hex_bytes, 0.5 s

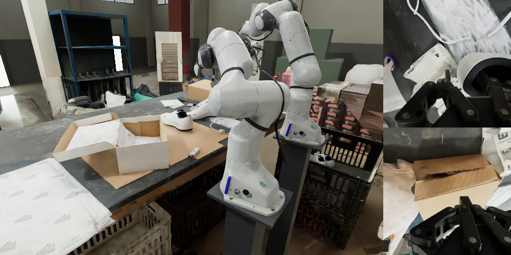R 290 357 1727, -48 84 26, -72 -20 -67, 2. L 211 444 1433, 28 96 -3, -96 27 -10, 50. Camera 540, 0 39 92, 100 -1 0

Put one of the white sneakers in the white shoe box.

800800800800800800FAE7F780389F8047FB80671A
